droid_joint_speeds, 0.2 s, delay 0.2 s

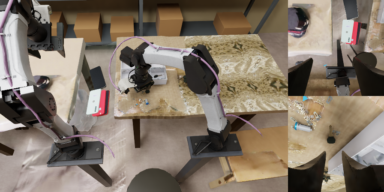R joints 48 123 100 -65 0 -73, 298 -13 50, 2 3 -100, 85 52 3, 34. L joints 11 86 111 -87 4 9, 278 349 304, 47 2 -88, 2 -100 -1, 87. Camera -240 40 777, 55 -4 -83, -6 -100 1

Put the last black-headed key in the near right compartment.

[-0.01, 0.03, 0.01, -0.01, -0.04, 0.00, 0.61, 0.00, 0.00, 0.00, 0.00, 0.00, 0.00, 0.00]
